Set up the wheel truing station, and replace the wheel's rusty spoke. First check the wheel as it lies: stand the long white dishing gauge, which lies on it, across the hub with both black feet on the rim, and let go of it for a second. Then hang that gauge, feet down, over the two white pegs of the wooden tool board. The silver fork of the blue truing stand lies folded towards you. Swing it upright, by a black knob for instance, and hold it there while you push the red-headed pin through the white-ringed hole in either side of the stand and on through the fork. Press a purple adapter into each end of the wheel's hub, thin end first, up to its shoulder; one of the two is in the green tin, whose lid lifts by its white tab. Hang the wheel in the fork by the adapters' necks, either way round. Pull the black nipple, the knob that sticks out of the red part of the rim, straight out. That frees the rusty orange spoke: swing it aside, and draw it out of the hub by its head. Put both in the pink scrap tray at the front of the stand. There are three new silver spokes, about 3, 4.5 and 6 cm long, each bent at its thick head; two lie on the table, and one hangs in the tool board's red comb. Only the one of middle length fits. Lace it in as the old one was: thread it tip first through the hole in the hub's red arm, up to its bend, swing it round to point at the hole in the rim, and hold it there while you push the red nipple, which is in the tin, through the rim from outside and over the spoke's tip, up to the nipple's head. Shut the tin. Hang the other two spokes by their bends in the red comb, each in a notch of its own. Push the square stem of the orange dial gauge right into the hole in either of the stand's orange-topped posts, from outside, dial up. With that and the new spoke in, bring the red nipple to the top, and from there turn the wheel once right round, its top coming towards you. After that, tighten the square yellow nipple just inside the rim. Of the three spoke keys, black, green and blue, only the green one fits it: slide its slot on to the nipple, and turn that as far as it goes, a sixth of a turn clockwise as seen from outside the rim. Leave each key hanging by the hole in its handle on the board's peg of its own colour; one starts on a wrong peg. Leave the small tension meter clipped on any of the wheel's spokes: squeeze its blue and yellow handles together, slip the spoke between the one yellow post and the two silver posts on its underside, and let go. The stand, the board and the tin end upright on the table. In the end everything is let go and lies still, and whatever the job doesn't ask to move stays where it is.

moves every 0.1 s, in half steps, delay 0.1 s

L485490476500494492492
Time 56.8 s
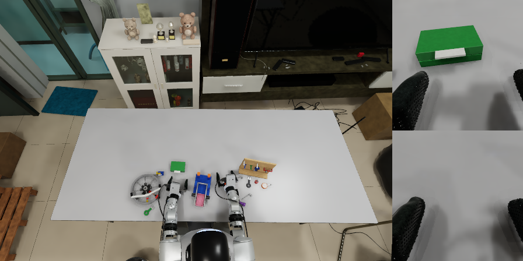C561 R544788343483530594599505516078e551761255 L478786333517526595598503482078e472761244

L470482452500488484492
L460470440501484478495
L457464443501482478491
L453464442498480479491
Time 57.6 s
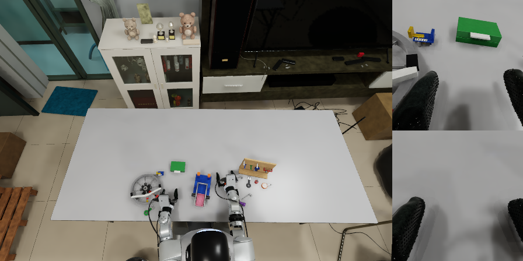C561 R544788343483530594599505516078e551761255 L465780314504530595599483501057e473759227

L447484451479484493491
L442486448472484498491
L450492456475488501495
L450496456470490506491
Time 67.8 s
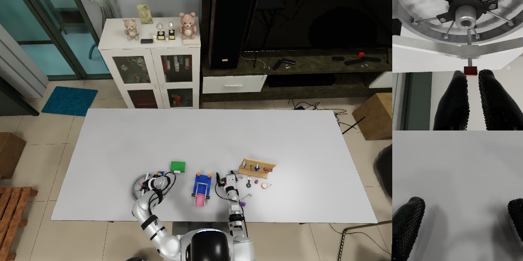C561 R544788343483530594599505516078e551761255 L430769316429570508489500401011e449711281

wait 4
L500506502
L500512502500498502490
L500514502
L500514498
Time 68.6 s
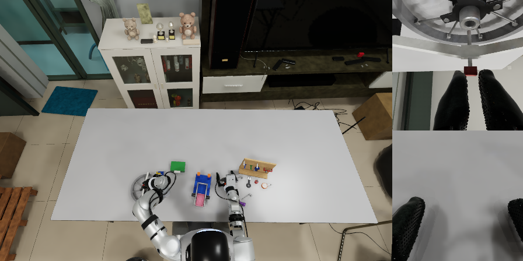C561 R544788343483530594599505516078e551761255 L430770317429570509488501401011e449712282

L498512498
L501512496
L499508496
L501506494
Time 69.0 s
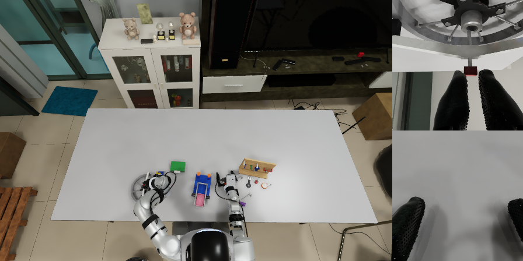C561 R544788343483530594599505516078e551761255 L430771317429569509489501401011e450713282

L501506494
L501506494500498500514
L501506494498498500514
L501504496498498500511
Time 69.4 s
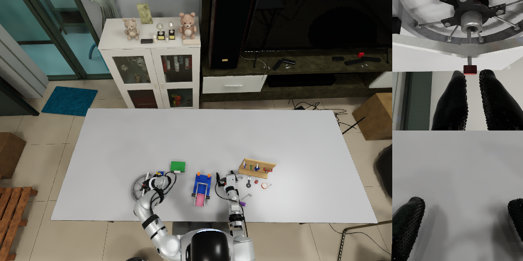C561 R544788343483530594599505516078e551761255 L430771317428569509489501401018e450713282

L501504496
hold
hold
hold
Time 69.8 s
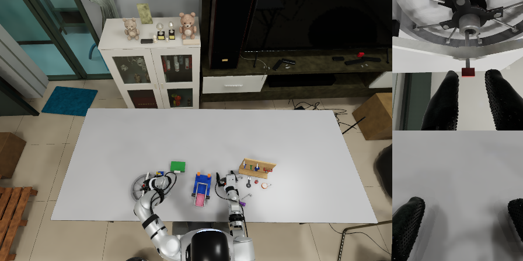C561 R544788343483530594599505516078e551761255 L430772317429570508490500401023e450713283

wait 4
L519480498
L540460497
L537454492508496490500
L523462487517490481500
L508472483523482472500
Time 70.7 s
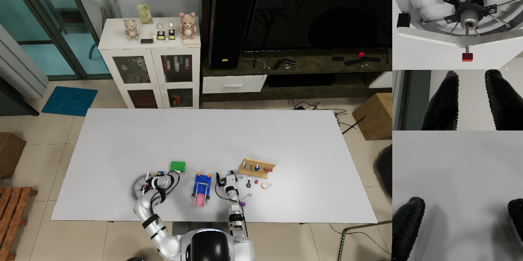C561 R544788343483530594599505516078e551761255 L434766316430571508492504400023e450709282

L509476488525482469500
L505478489528482467500e467476462
L506478491528482465500e468478458
L505480489526482465500
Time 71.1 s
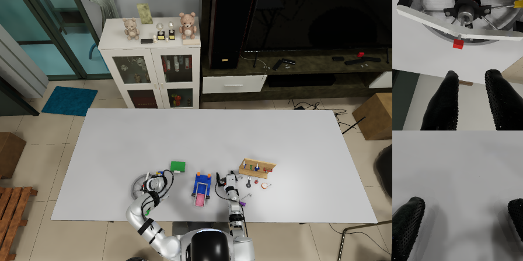C561 R544788343483530594599505516078e551761255 L434762312442581511507518402023e444705276

L504480491526482465500
L506478491528482467500
L508476493528484467500
L508476493530484468500
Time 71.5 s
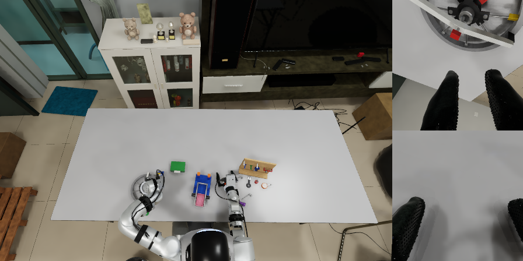C561 R544788343483530594599505516078e551761255 L433759309457589517525529408023e438703267

L506476493530484468500
L506478493530484468500
L507480495530484466500
L509486498530484466500
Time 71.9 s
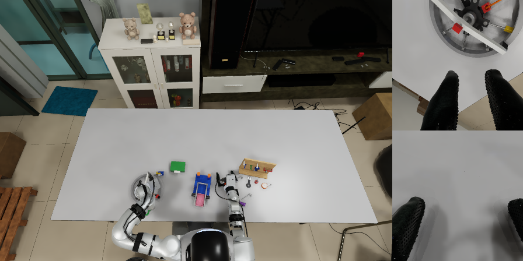C561 R544788343483530594599505516078e551761255 L432756307471592527543537418023e434703257

L509490498530484466500
L509496496530484466500
L507502495530484466500
L505510495528482465500
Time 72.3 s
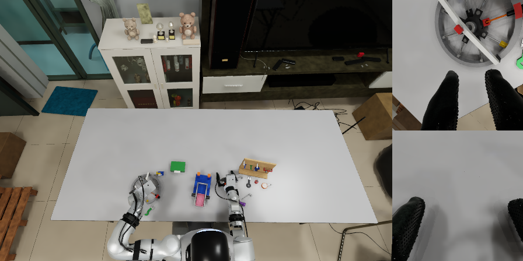C561 R544788343483530594599505516078e551761255 L431755304485591539560540431023e433701247

L503516495528482465500
L502526492528482465500
L500528492528480467500
L500532492528480467500
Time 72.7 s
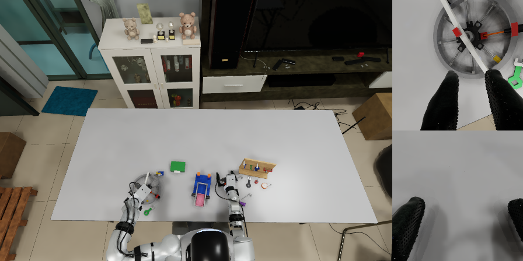C561 R544788343483530594599505516078e551761255 L431759303497585552575537445023e434699240

L498532489528478467500
L494532488528478467500
L495530487528478465500
L491530486528478465500
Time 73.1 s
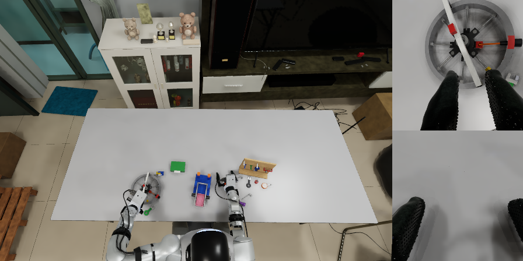C561 R544788343483530594599505516078e551761255 L431765301505576564587528460023e434699238

L493530486528478465500
L490528488527478469500
L489522487524478475500
L486516489519482480500
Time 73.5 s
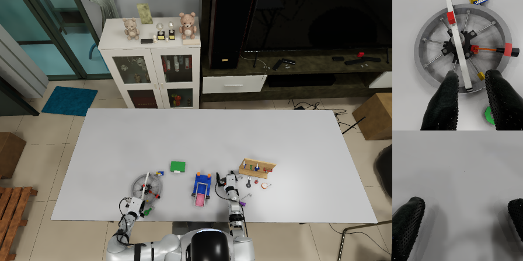C561 R544788343483530594599505516078e551761255 L431771299512564576595515473023e433702242

L486508491513486489500
L488506491510488490496
L490510488508488490500
L490514488509488488500
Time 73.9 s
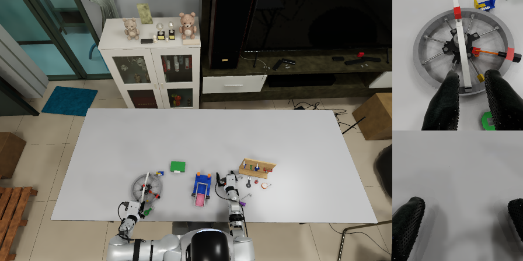C561 R544788343483530594599505516078e551761255 L430773298512556582598508481022e432706245

L489514487509488488500
L489512487509488488500
L488504489506492493500
L490500492502494498500
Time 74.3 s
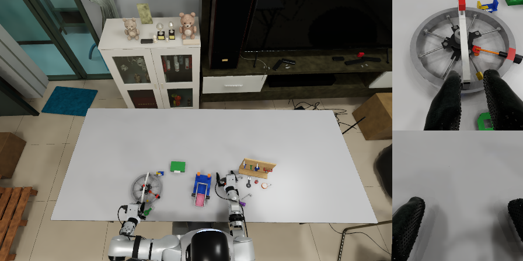C561 R544788343483530594599505516078e551761255 L429775297511551585599501486020e431711247

L490500492
L490502490
L492502490
L492502490
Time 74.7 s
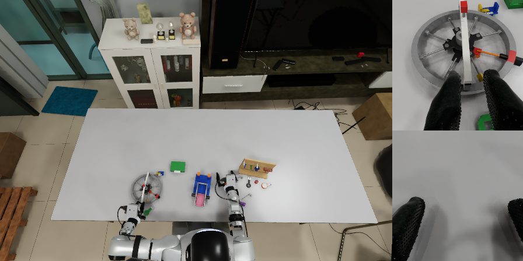C561 R544788343483530594599505516078e551761255 L429775298511550586599501487020e431711247

L494502490
L497502493
L499502496
hold
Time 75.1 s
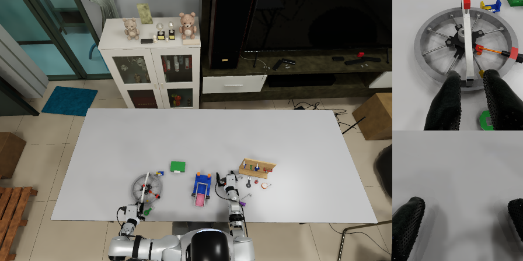C561 R544788343483530594599505516078e551761255 L428775296510550586599501488020e431711247

hold
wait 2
L503506513
L505512524500498502500
L506514528500496502500
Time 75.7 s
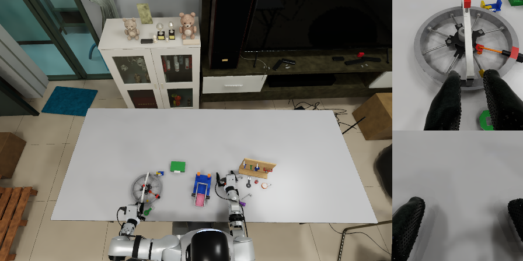C561 R544788343483530594599505516078e551761255 L429776297510551586599501488020e431711247

L504510528
L503508523
L503506523
L502504519
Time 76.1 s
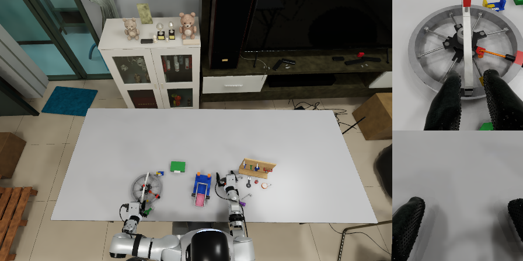C561 R544788343483530594599505516078e551761255 L429778300508551585599501490020e431713249

L502504519
L502504521
L502502521
L499500514502500500479
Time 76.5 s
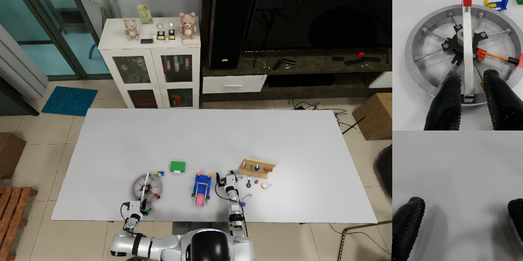C561 R544788343483530594599505516078e551761255 L430780302508552585600501490020e431715250

L502498511502500500479
L502496509502500500492
L502498509502500500493
L505498507502502500493
